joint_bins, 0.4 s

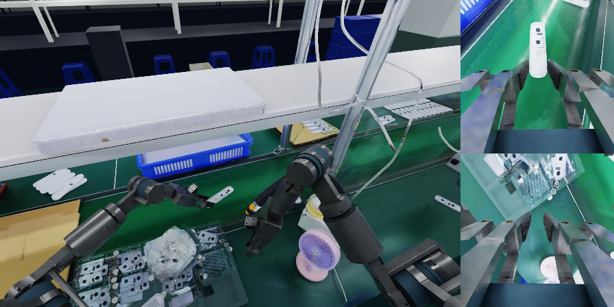R joints 144 -90 -122 -83 41 116 -29, 388 -60 145, 6 23 -97, 97 -25 0, 24. L joints -116 -92 125 -72 -27 54 18, 646 91 51, 43 -51 -75, -75 -66 2, 35. Torso joints 28. Base. Camera 49 2 797, 78 0 -63, 0 -100 0

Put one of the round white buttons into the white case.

128 128 128 128 128 128 128 66 130 126 128 142 126 115 136 40 128 128 128 128
